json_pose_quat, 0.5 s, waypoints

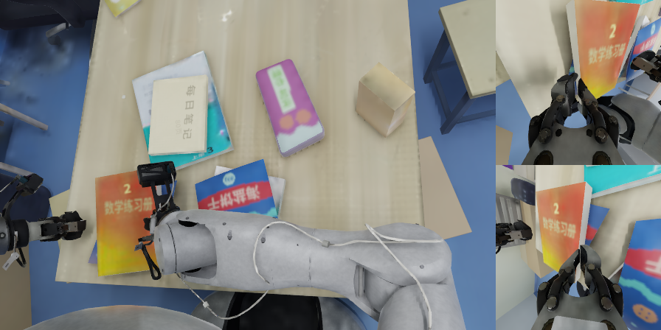R 268 197 78, 26 59 -76, 31 -80 -52, 0. L 230 390 75, 26 -50 -82, 8 -84 54, 0. Camera 190 -177 869, 23 23 -94, 10 -97 -22
{"right": {"position": [0.268, 0.197, 0.078], "rotation": [0.298, -0.932, -0.111, -0.175], "gripper": 0.000}, "left": {"position": [0.230, 0.390, 0.075], "rotation": [0.273, 0.952, 0.075, 0.117], "gripper": 0.000}}

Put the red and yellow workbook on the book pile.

{"right": {"position": [0.265, 0.214, 0.043], "rotation": [0.300, -0.930, -0.119, -0.174]}, "left": {"position": [0.232, 0.373, 0.039], "rotation": [0.273, 0.952, 0.075, 0.114]}}
